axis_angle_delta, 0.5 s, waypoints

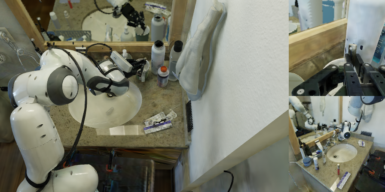R 686 -226 133, 70 -66 -27, -68 -73 2, 12. Camera -65 -288 1186, 46 4 -89, 7 -100 -1

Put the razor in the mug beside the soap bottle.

position: 0.7 0.1 -0.3; rotation: -0.11 -0.84 0.52 2.2; gripper: 0.0
